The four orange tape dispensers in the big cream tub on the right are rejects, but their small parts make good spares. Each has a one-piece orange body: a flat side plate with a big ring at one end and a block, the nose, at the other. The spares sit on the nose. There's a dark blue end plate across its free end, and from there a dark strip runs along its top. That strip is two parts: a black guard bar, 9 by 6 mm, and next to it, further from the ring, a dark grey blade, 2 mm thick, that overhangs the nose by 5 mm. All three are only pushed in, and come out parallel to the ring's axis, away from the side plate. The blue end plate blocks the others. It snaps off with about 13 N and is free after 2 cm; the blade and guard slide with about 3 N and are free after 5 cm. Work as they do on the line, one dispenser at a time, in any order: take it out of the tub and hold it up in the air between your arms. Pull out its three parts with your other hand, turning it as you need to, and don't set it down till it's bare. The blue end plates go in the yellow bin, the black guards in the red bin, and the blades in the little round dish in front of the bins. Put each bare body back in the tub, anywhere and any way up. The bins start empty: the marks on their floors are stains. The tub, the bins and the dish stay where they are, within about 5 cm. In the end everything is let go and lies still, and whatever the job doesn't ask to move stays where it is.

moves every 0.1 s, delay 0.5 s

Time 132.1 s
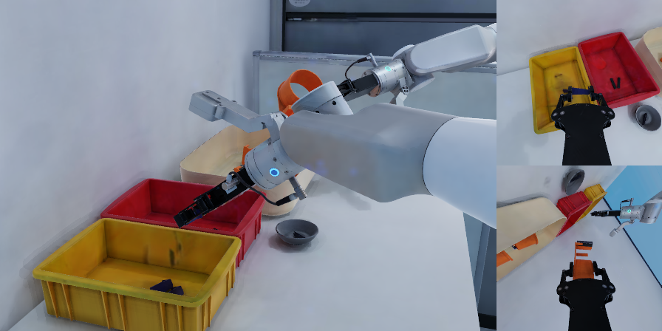C520 R532564500415518450531439427049e665529537 L476588425432563537552505586040e565541334

L488520486500495498490
L491515490
L495509496500500500514
L499506498500500500511
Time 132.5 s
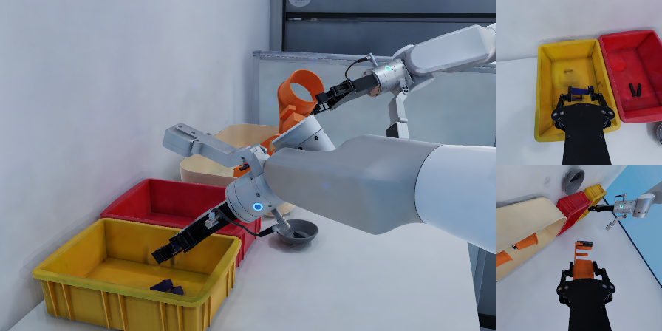C520 R532564500415518450531439427049e665529537 L468600417428563529538501592040e566545337

L501502502500500500509
L501500501
L503493504500502500500
L506487507499504500500
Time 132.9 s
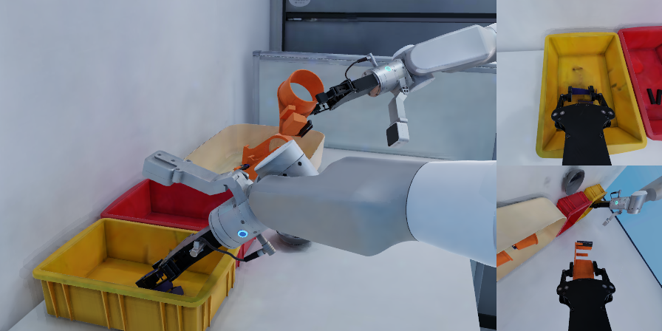C520 R532564500415518450531439427049e665529537 L463605412428564526534500594041e566547339

L513474514498508501500
L520465521497512502500
L523470523497512503463
L523479522498511502463
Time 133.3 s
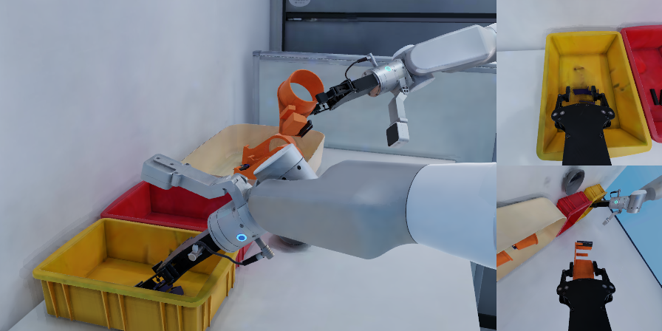C520 R532564500415518450531439427049e665529537 L464605412428564526535500594049e566546338

L525489522497510501474
L525491523497509502492e502504500
L526495524497509502500e502506501
L528499526498509501500
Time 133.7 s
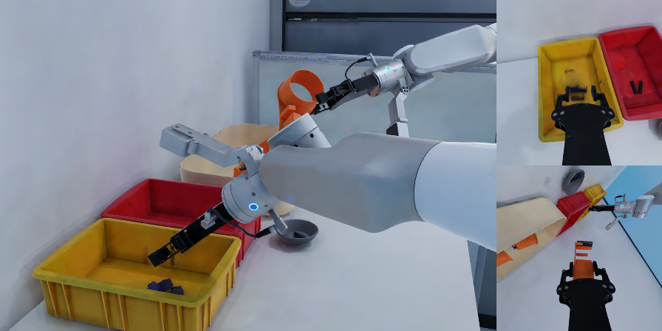C520 R532564500415518450531439427049e665529537 L470595418430564533545504589044e566544335

L528499526498509501500
L528500525498509501500
L528500525498509501500
L528500525497509501500
